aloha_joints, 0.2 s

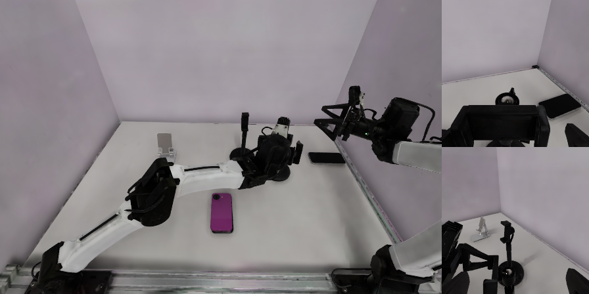R joints -9 84 49 34 -65 -1, 395 -307 301, 56 83 -1, 83 -56 -1, 88. L joints -65 154 137 7 -38 -11, 395 -205 198, 88 -45 -13, -44 -89 9, 93. Camera -175 8 661, 75 0 -66, 1 -100 1
[-1.129, 2.689, 2.396, 0.124, -0.658, -0.200, 0.99, -0.158, 1.472, 0.863, 0.594, -1.130, -0.013, 0.93]

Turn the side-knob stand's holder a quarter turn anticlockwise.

[-1.113, 2.691, 2.406, 0.112, -0.637, -0.196, 1.00, -0.158, 1.472, 0.863, 0.594, -1.130, -0.013, 0.93]
